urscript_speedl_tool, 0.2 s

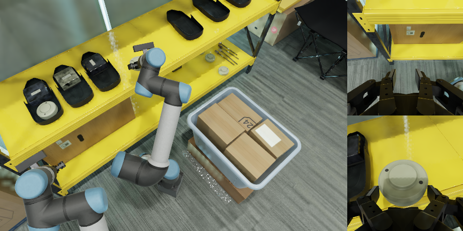R -167 844 809, -35 75 57, 91 11 41, 82. L -486 885 273, -31 87 39, 78 0 63, 35. Camera 1503, 0 86 52, 100 0 0

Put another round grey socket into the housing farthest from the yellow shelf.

speedl(in_tool([0.073, -0.250, 0.069, 0.48, -0.01, -0.25]), a=5) # right
rq_move(126) # right
speedl(in_tool([0.000, 0.000, 0.000, 0.00, 0.00, 0.00]), a=5) # left
rq_move(149) # left
